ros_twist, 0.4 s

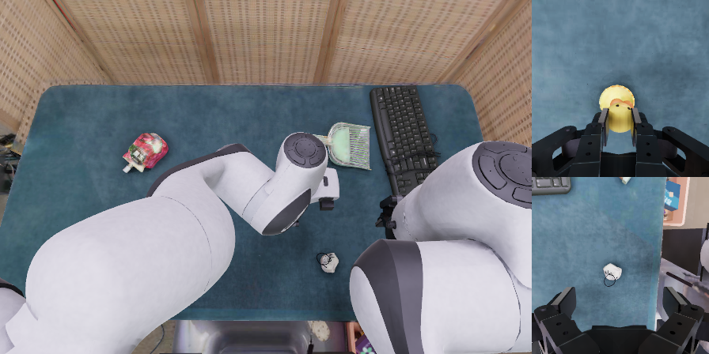R 319 -247 283, -6 -2 -100, -100 -1 6, 85. L 454 -95 73, -2 1 -100, -100 -1 2, 21. Camera 243 -35 847, 36 0 -93, -1 -100 0

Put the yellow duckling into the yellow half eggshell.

right_twist: {linear: {x: 0.000, y: 0.000, z: 0.000}, angular: {x: 0.00, y: 0.00, z: 0.00}}
right_gripper: {position: 0.085}
left_twist: {linear: {x: 0.000, y: -0.001, z: -0.033}, angular: {x: 0.00, y: 0.00, z: 0.00}}
left_gripper: {position: 0.000}
